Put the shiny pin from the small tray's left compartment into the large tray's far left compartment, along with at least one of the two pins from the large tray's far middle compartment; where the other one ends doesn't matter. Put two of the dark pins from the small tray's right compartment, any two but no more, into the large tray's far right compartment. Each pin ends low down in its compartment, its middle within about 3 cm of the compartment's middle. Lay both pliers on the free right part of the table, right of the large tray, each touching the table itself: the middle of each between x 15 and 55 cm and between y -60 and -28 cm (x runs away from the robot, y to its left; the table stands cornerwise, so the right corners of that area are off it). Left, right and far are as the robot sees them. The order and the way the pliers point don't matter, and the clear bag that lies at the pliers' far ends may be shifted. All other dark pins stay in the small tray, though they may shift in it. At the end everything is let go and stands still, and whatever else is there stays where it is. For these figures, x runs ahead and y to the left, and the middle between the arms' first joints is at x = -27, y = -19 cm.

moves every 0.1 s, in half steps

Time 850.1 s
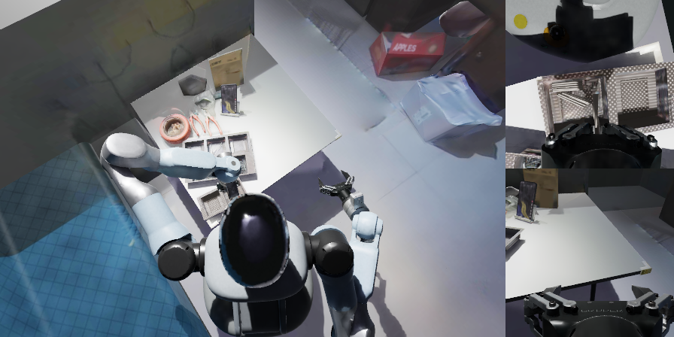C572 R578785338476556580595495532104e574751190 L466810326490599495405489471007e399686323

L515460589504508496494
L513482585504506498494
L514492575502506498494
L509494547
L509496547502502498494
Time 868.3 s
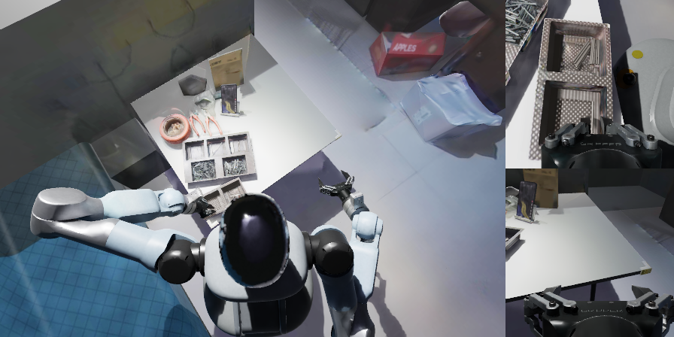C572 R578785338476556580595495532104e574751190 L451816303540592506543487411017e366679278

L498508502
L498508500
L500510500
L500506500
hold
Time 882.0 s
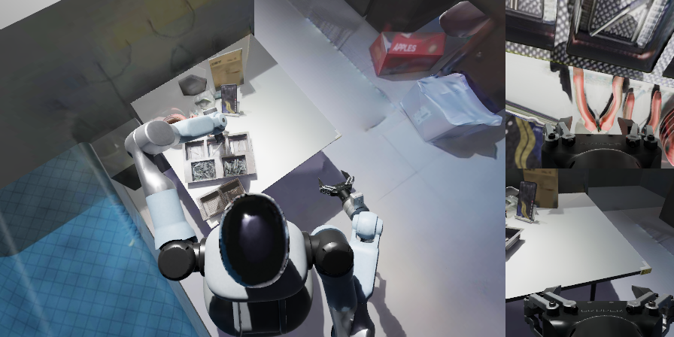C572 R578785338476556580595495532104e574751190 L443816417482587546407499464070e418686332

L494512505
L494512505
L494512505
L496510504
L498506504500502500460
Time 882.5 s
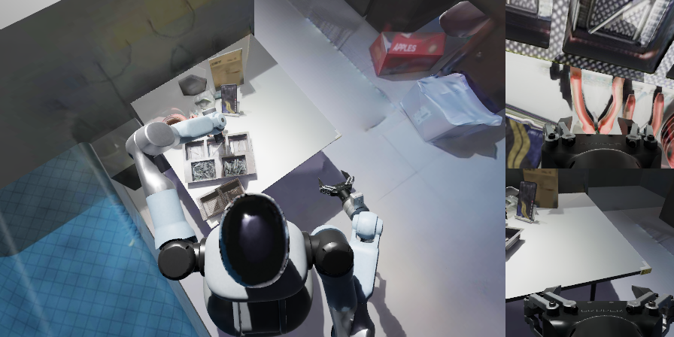C572 R578785338476556580595495532104e574751190 L442819418482587546407500463065e417689333

L500502502500502500460e494508499
L500502500500500500460
L498502498500498500460
L498502498500500500460
L498502498498500500460
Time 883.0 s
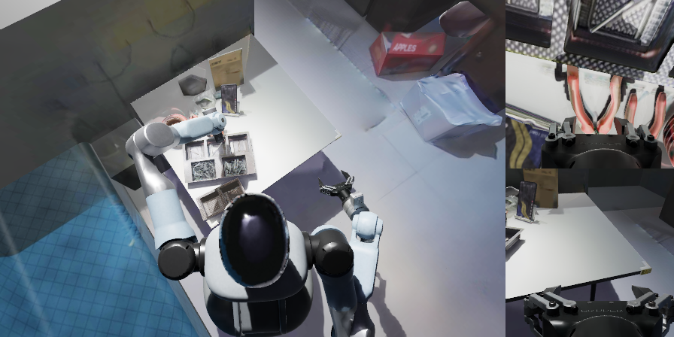C572 R578785338476556580595495532104e574751190 L442819418482587546407500464058e416690332

hold
hold
hold
hold
L498498504496500498490
L497494510492500497490
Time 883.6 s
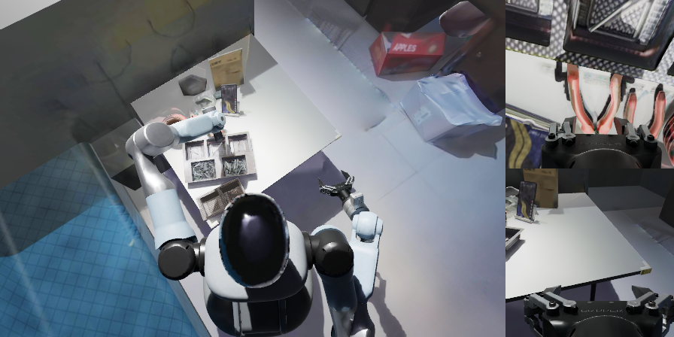C572 R578785338476556580595495532104e574751190 L442819418483588544407499464058e416690332

L497480510481498492490
L499466508473498489490
L499454514473500487490
L500450518475500486490e504508504
L511462493487500493490e487496495
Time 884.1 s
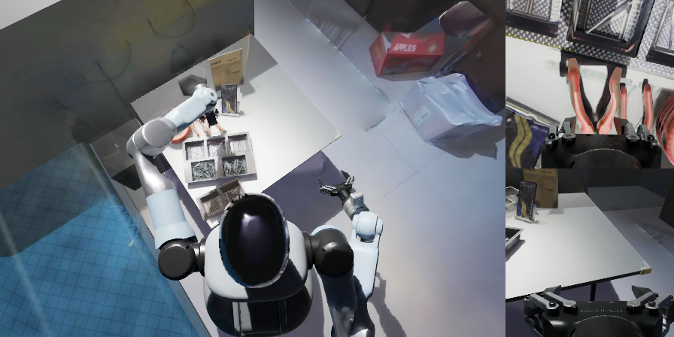C572 R578785338476556580595495532104e574751190 L441812417491598520407499464057e416689332

L524478463500502498490
L530492443500508500490
L541488450502512500490
L548484453504512500490
L557484452504514498490
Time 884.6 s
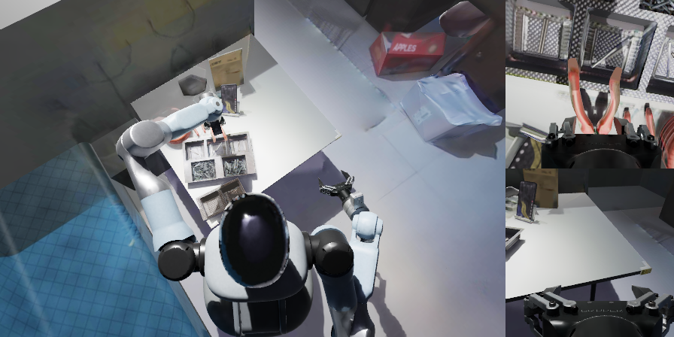C572 R578785338476556580595495532104e574751190 L450810404493597522405500470057e412683330

L537488470502510498490
L542486480504514498490
L555482482508518499490
L572482473508522497490
L552486481506516497490
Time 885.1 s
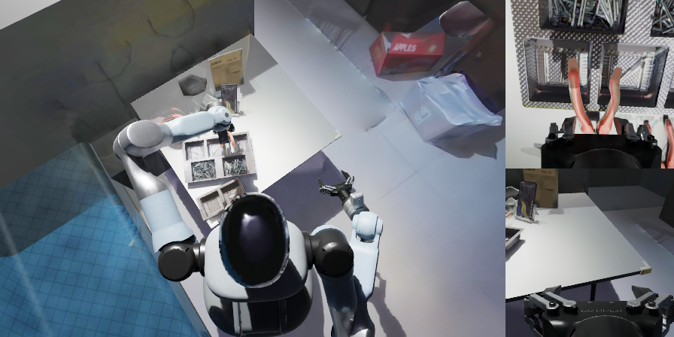C572 R578785338476556580595495532104e574751190 L462808397497597526401502483057e412679329

L551486483506516499490
L560484482508520499490
L578484472508524497490e508498503
L551488483504516498490e500504502
L551492483504514498490
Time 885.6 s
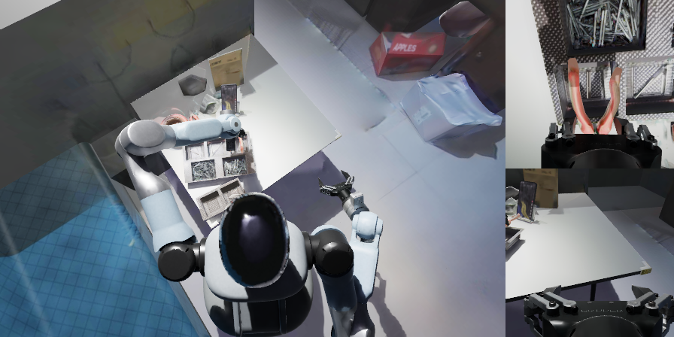C572 R578785338476556580595495532104e574751190 L475806392502595530400503498057e414678329

L559490482508518499490
L578490472508524497490
L555490484506516497490
L551490487506514499490e507510505
L563490484508520499490e511516507
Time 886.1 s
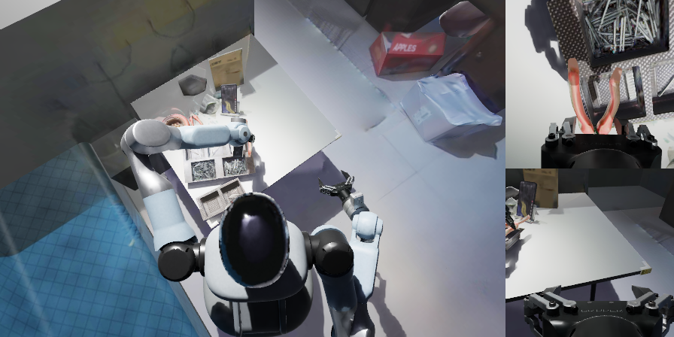C572 R578785338476556580595495532104e574751190 L488804387507594535401502514057e417679331

L580494472506522495490
L552496481504514498490
L553494485506516497490
L565494483508520499490e515520509
L578496472506522497490e519528512
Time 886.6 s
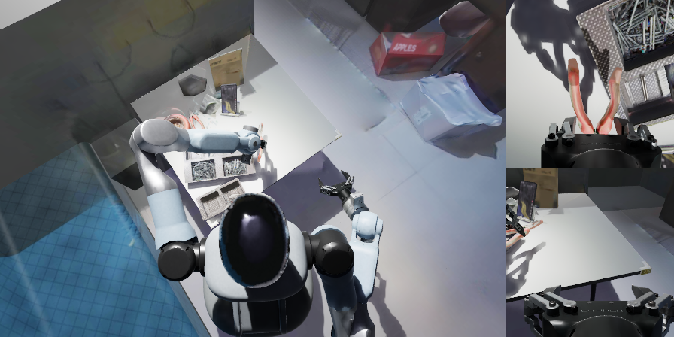C572 R578785338476556580595495532104e574751190 L503804381514592537405502530057e422682333

L554498480504514498490
L551498483506516497490
L564496481508520497490
L576498472506522497490e523532510
L553496483504514498490e505538508
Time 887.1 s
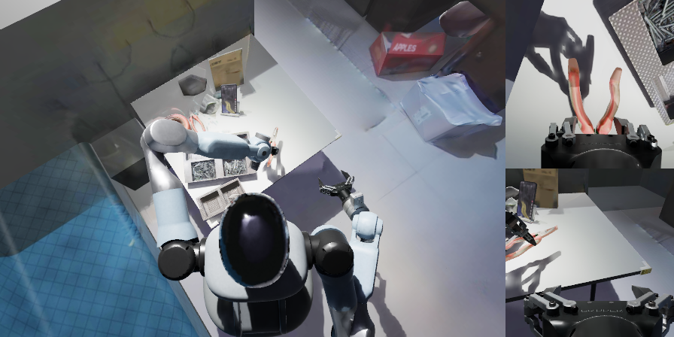C572 R578785338476556580595495532104e574751190 L518804376521590539410502544057e427687335

L551508483504514498490
L561516484508520497490
L564518477506520497490e525542508
L541526486506516499490e509554505
L529530493504512498490
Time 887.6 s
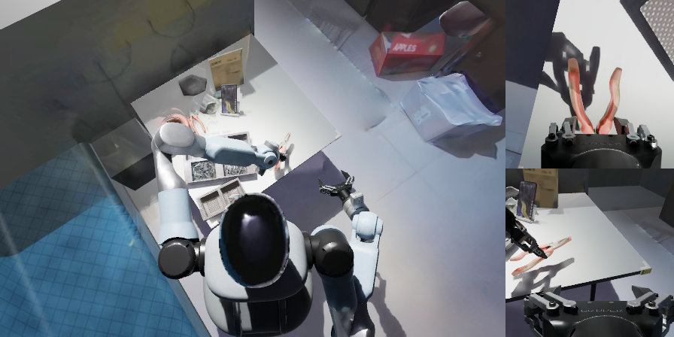C572 R578785338476556580595495532104e574751190 L529809372527588540417500556057e431696337

L521530494502510498490
L514524499502506500490e496542498
L508520501e490548497
L506516501
L505506506
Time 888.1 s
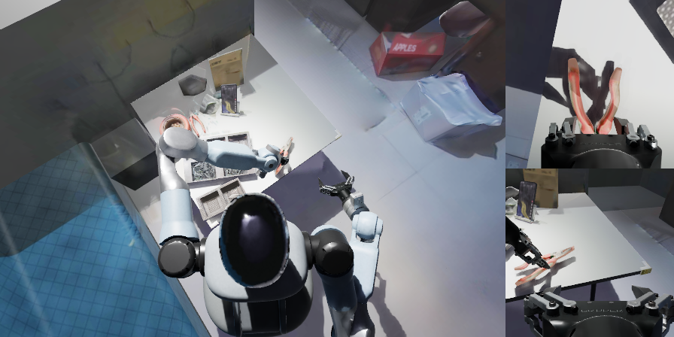C572 R578785338476556580595495532104e574751190 L531816370529588538420500560057e431706337

L503504506
L505506506e492524497
L504508504e489528495
L502504504
L502504504
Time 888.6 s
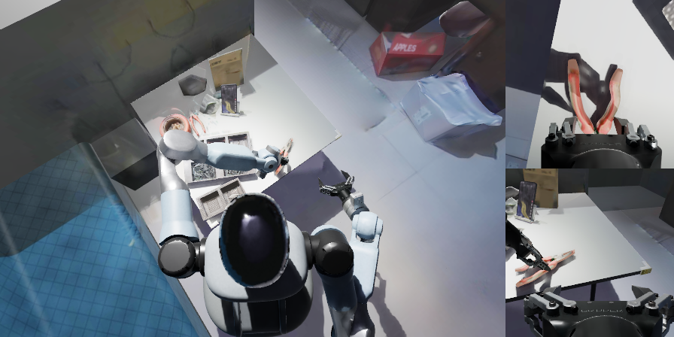C572 R578785338476556580595495532104e574751190 L531818370529588539420500560057e430710336

L501504506
L503502506
L502500504
hold
hold
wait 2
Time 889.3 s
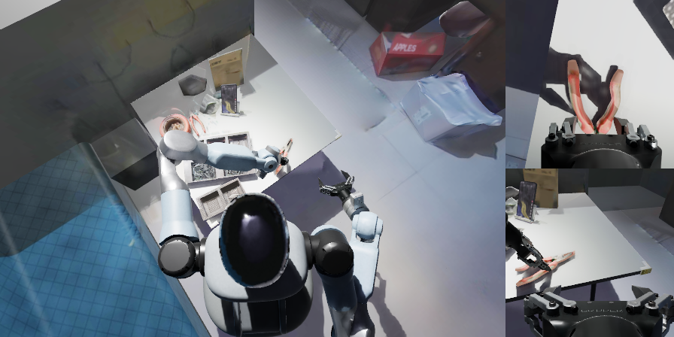C572 R578785338476556580595495532104e574751190 L531819371529587539420500560057e430710336

L502498502502502498514
L502498502502502500514
L498500500500500500512
hold
hold
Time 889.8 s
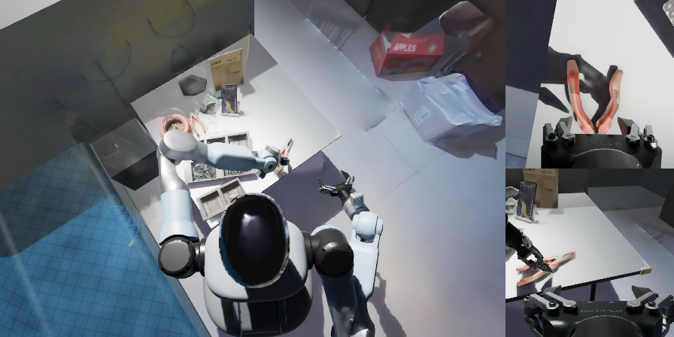C572 R578785338476556580595495532104e574751190 L532819371530587539420500560070e429710336

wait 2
L491472487500498500500
L479444474500496500500
L456428484502484498463
L431430497500472498463
L427456511500472500473
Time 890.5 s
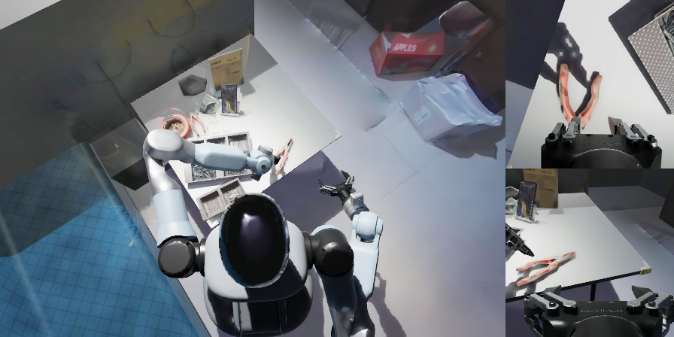C572 R578785338476556580595495532104e574751190 L519806369523587543412500547038e420704334

L436476523502478500491
L436490525500480500500
L459492516500486500500e471504489
L462494520502486500500
L448498523500482498500
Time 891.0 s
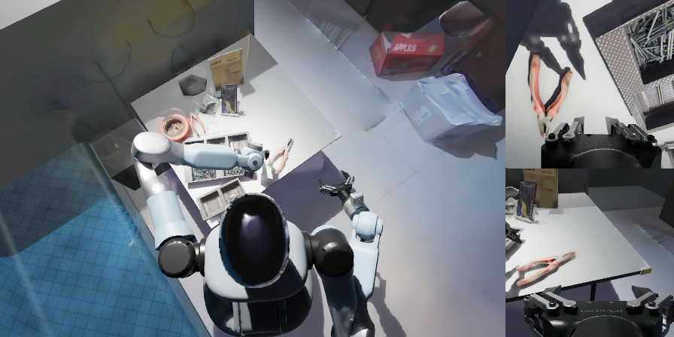C572 R578785338476556580595495532104e574751190 L506804374516587546406500533033e411703331

L431500533500478500500
L458500522500486500500
L460498522500486500500
L444498528500480500500
L431498537502476500500
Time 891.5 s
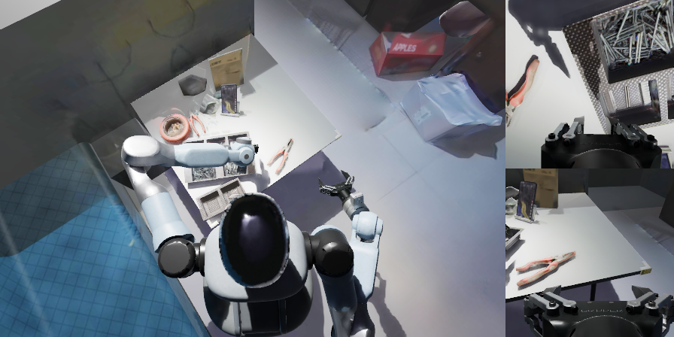C572 R578785338476556580595495532104e574751190 L492804380508587548401500517033e404703327

L458498524502486500500
L458498522500486500500
L444498528500480500500
L429498537502476502500
L458498522500486500500
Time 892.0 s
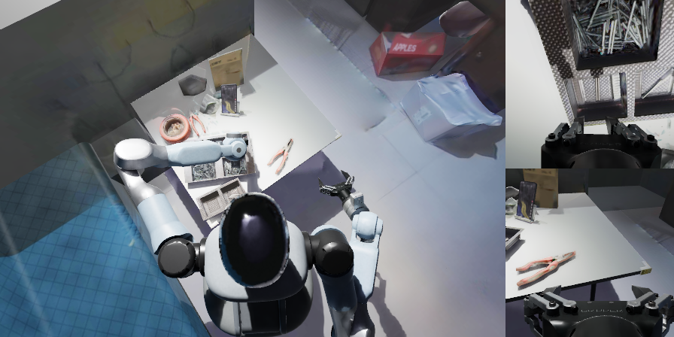C572 R578785338476556580595495532104e574751190 L479804387501587549400500501033e399703324

L458498522500486500500
L445498530500480500500
L431498537500476500500
L456498524502486500500e491490495
L456498524502486500500e491490495
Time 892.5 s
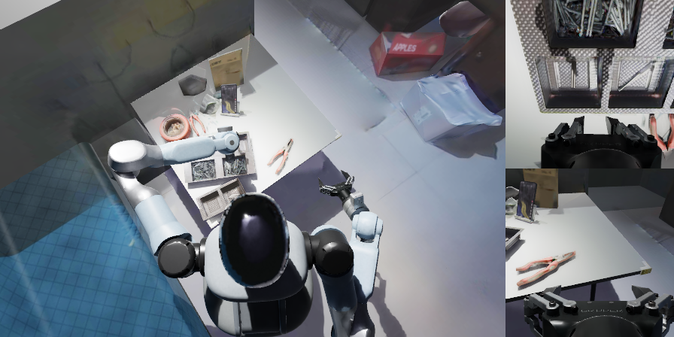C572 R578785338476556580595495532104e574751190 L467804393494587549401500487033e396702322

L442498528500482500500
L427498535500476502500
L454496525502484502500
L458496524502486500500
L445498530500480500500
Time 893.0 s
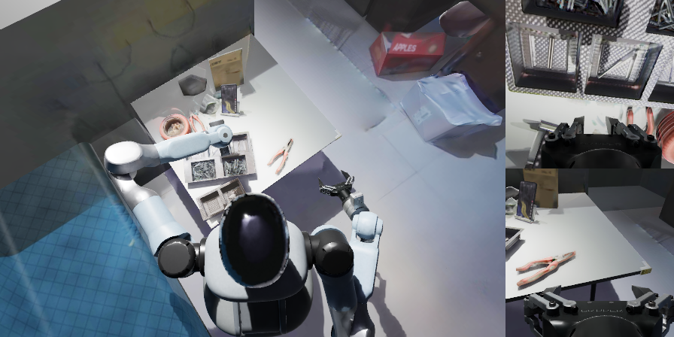C572 R578785338476556580595495532104e574751190 L455804398487587548403500474033e394702321

L429500535500476500500
L456500523500486500500
L454504523500486500500
L446508527500480500500
L443510532500480500500
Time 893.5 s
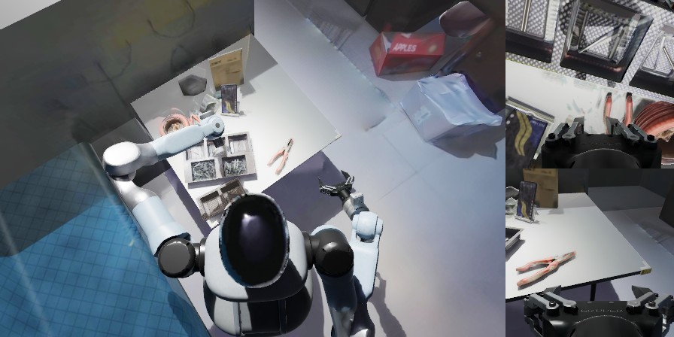C572 R578785338476556580595495532104e574751190 L440805406479587544410500457033e392703320

L452514527500484500500
L466516523502486500500
L476514519500488500500
L485514516500492500500
L487512513
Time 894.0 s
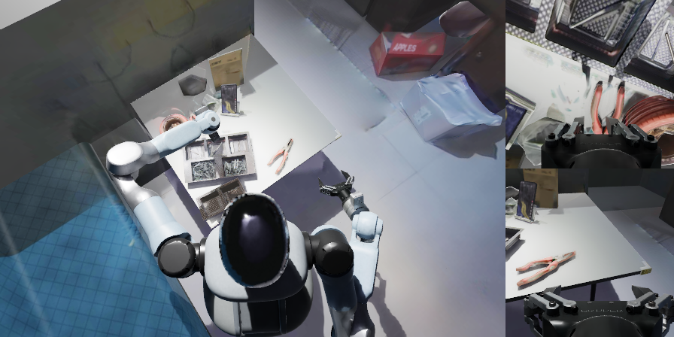C572 R578785338476556580595495532104e574751190 L432808410474587542415500448033e394705320

L493514509500496500500e511496509
L495510509e511494509
L497504508
L495506509
L499510506
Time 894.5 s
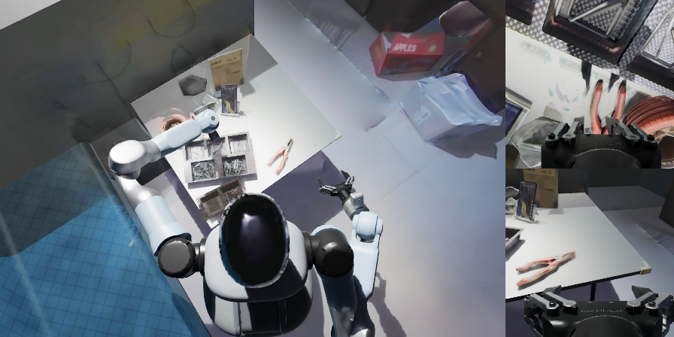C572 R578785338476556580595495532104e574751190 L430811412474587542416500446033e395705321

L498512504
L498510504
L498506504
L500504502
hold
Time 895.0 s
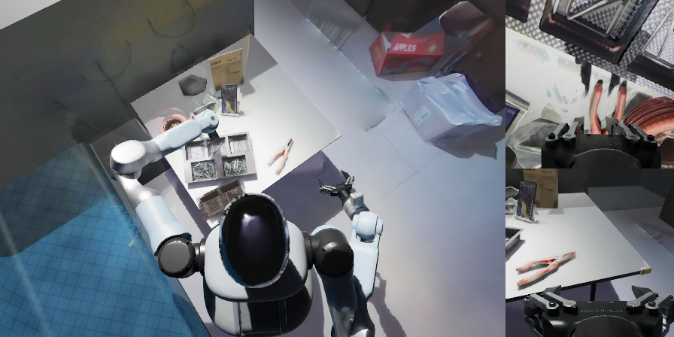C572 R578785338476556580595495532104e574751190 L430812413474587542416500446033e396706322

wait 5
L499510506500496500500
L497518512500492500500
L497516510500492500500
L495512509
L495512507
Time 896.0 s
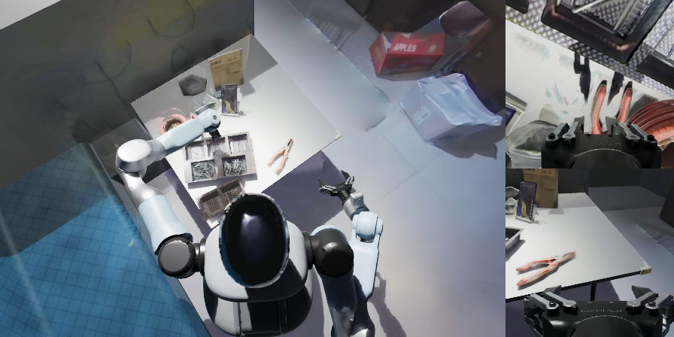C572 R578785338476556580595495532104e574751190 L429815415471587541418500443033e399708324

L496512504e509492507
L498510504e509488507
L495504507
L493506507
L496506504
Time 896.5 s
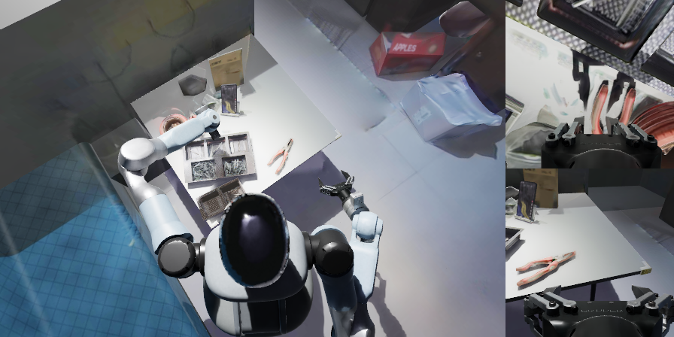C572 R578785338476556580595495532104e574751190 L428818416472587541418500443033e400708325

L498506500500500500468
L500502500500500500468
L500500500500500500479
L500500500500500500487
L500500500500500500487
L500500500500500500487
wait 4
L500478500
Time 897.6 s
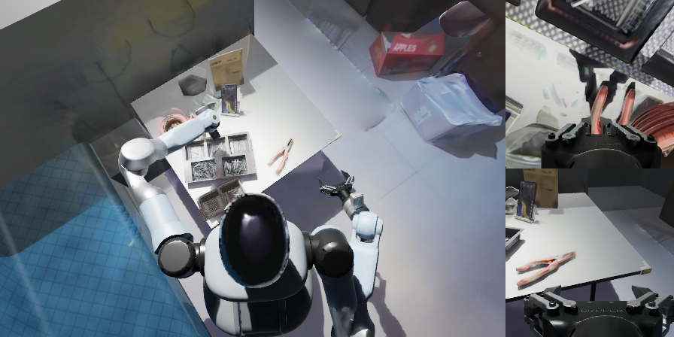C572 R578785338476556580595495532104e574751190 L428818416472587541418500443015e400708325

L500456500
L498440504
L499438506
L525454485500504498490
L547470467502510498490
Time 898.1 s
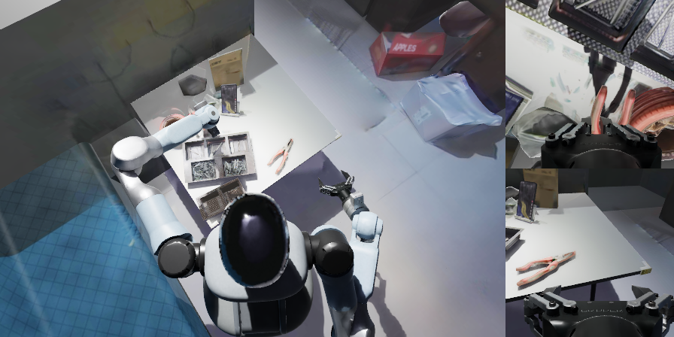C572 R578785338476556580595495532104e574751190 L431807414472587541417500445015e398702323

L551482465500512498490
L551486467500514500490
L555486470502516500490
L565488465500520500490
L538490480500512500490
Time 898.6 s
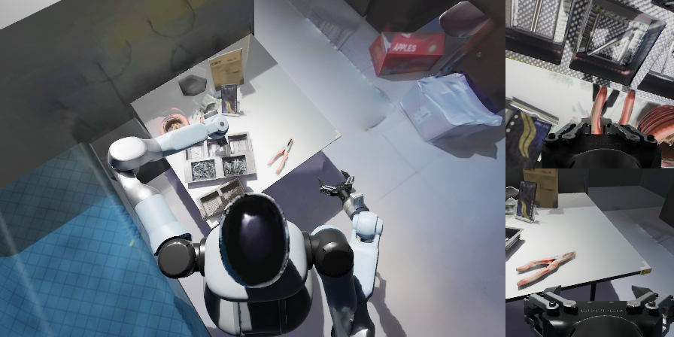C572 R578785338476556580595495532104e574751190 L444806406478587544410500456015e397700323

L543492484502514500490
L556492478502520500490
L571492471500526500490e513482509
L545492483500516500490e511484507
L543492486502516500490
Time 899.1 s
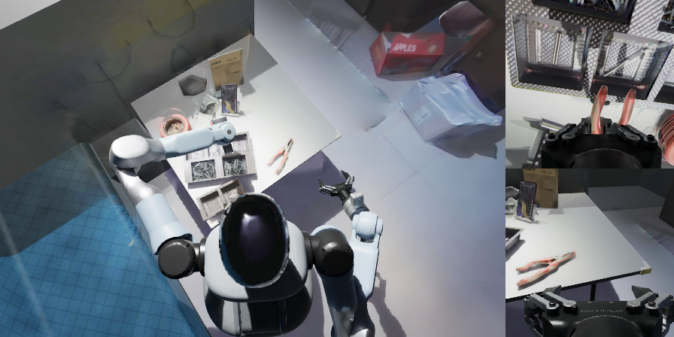C572 R578785338476556580595495532104e574751190 L457805400486587547404500471015e399697324

L557494482502520500490
L574494474500526500490
L547492485500516500490
L543492490502514500490
L559494490502520500490
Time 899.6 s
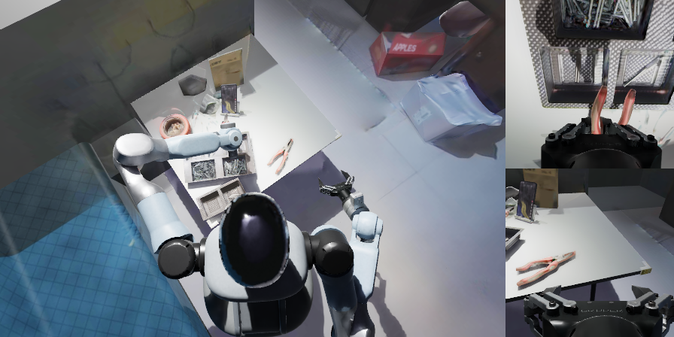C572 R578785338476556580595495532104e574751190 L471804395494587549401500488015e402696326

L579494484500526500490
L545494491500516500490
L544492498502514500490
L560492498502520500490
L578492496502524498490
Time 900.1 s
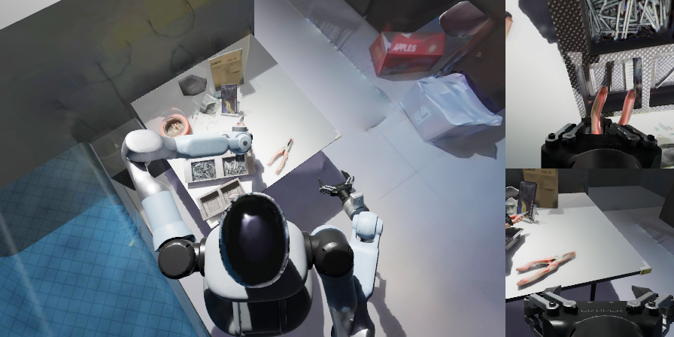C572 R578785338476556580595495532104e574751190 L487804392503587549400500506015e409696330

L544492502502514500490
L545492506502514500490
L561494508502520500490
L575492507502524498490
L545492508502514498490
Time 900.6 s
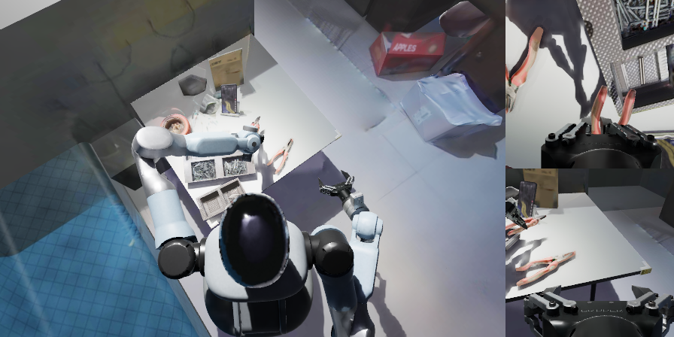C572 R578785338476556580595495532104e574751190 L501804392512587547403500523015e416696333

L543494510502514500490
L561498512502520500490
L575498509500524500490
L543496508500512500490
L541504512502512500490e519526506
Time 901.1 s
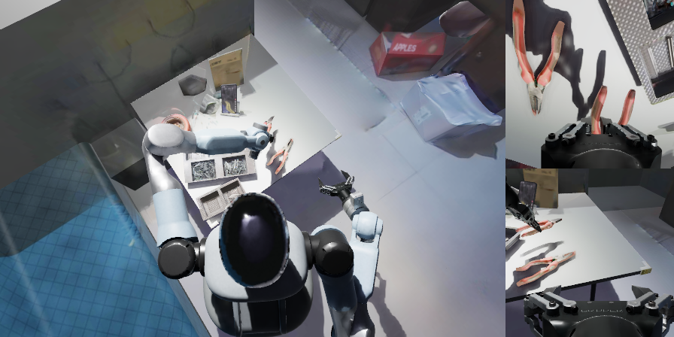C572 R578785338476556580595495532104e574751190 L514805393518587545408500539015e424697335

L555518511502520500490e525536506
L561522504500518498490
L537524506500514498490
L521528510502512498490
L509530507500508500490e504534500
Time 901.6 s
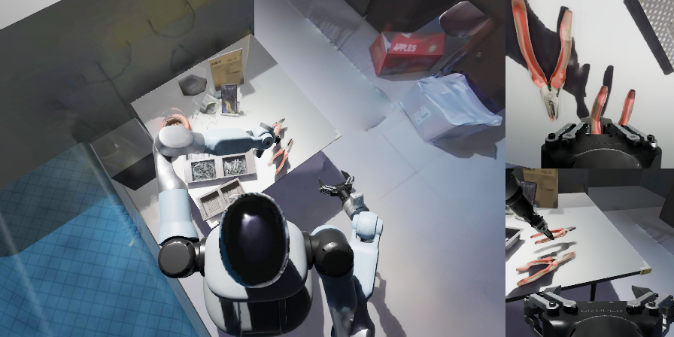C572 R578785338476556580595495532104e574751190 L524812394526587542415500552015e429703337

L508524501e500534498
L506518503
L503514506
L502506504
L502506502
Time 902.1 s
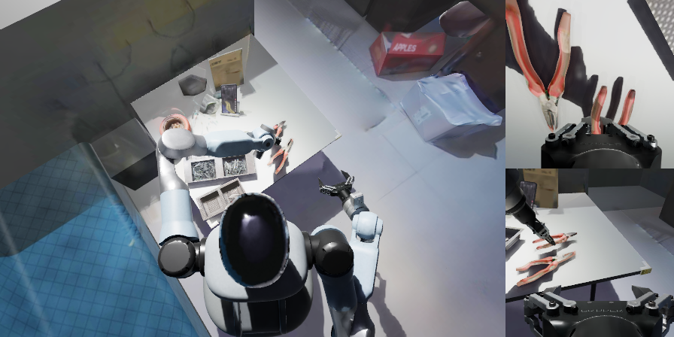C572 R578785338476556580595495532104e574751190 L525816394526587541415501553015e430708336

L502508504
L502510504
L502508504e498516498
L502506504e498516498
hold
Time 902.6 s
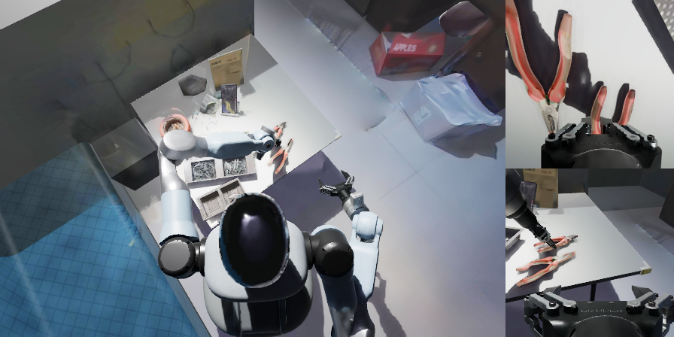C572 R578785338476556580595495532104e574751190 L526819393526587541415501553015e430711336

L497498506
L496496504
L496496504
L500496504
hold
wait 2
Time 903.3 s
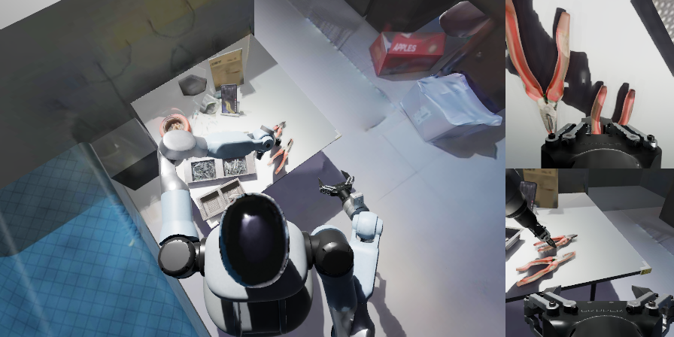C572 R578785338476556580595495532104e574751190 L525819394526587541415501553015e430711336

L500500500502500500519
L500500500502500500519
L500502496500502500515
hold
hold
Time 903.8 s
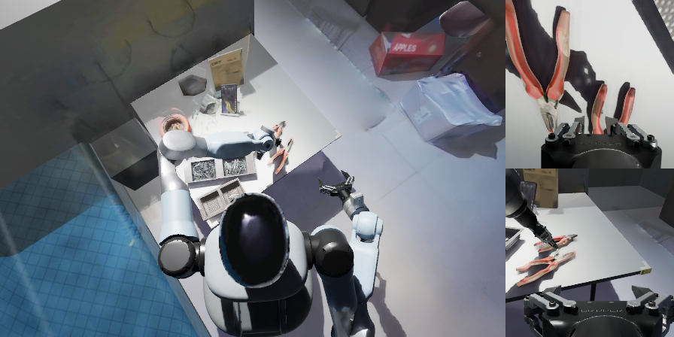C572 R578785338476556580595495532104e574751190 L526818394527587542415500553032e429711336

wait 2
L491472487
L483442472
L482426466
L486426461
L489440469
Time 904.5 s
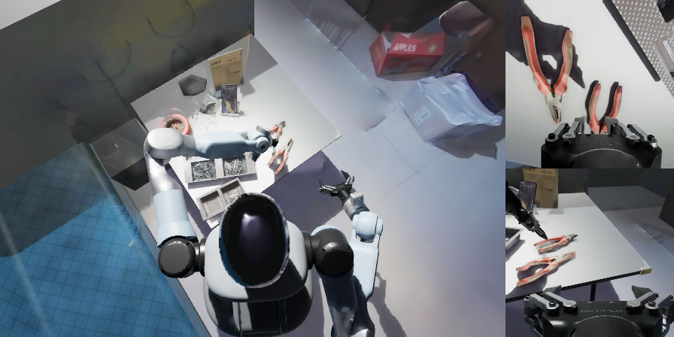C572 R578785338476556580595495532104e574751190 L520805388526587542415500553032e421703335

L494452477
L497476486
L499492494e494506499
L500500498
hold
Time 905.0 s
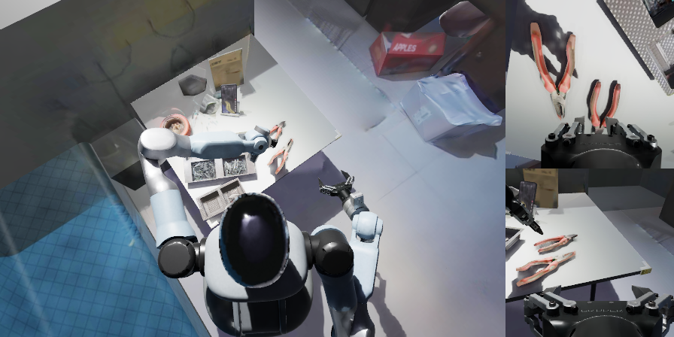C572 R578785338476556580595495532104e574751190 L520800385527587542415500553032e418701334

hold
hold
hold
hold
hold
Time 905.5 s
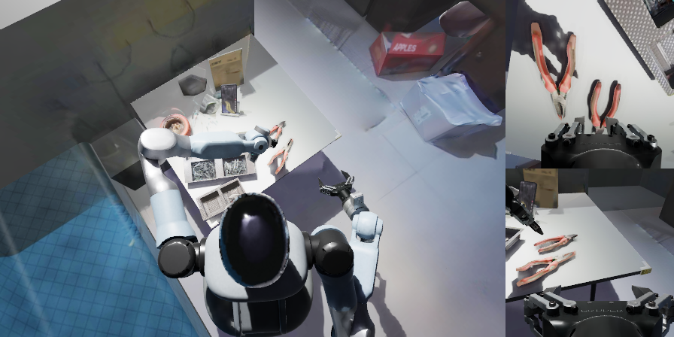C572 R578785338476556580595495532104e574751190 L520800385527587542415500553032e418701334

hold
hold
hold
hold
hold
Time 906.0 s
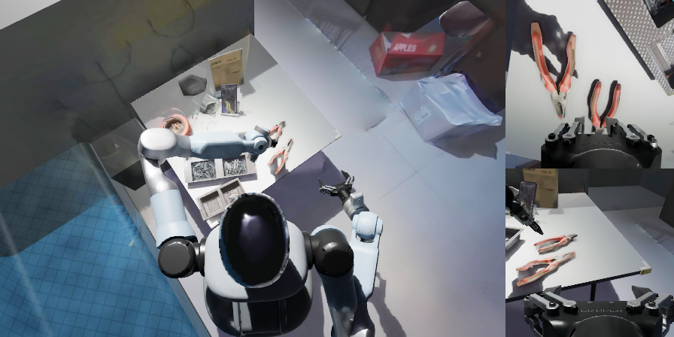C572 R578785338476556580595495532104e574751190 L520800385527587542415500553032e418701334

hold
hold
hold
hold
hold
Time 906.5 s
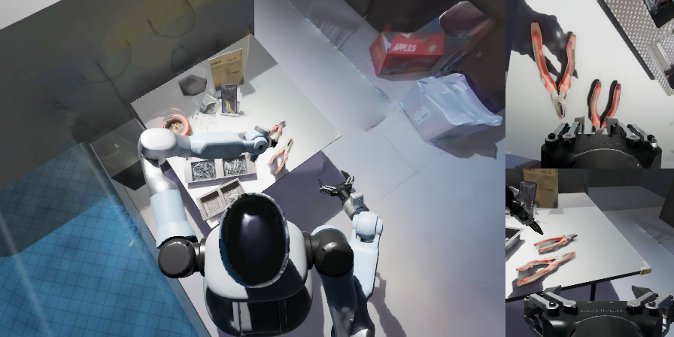C572 R578785338476556580595495532104e574751190 L520800385527587542415500553032e418701334

done
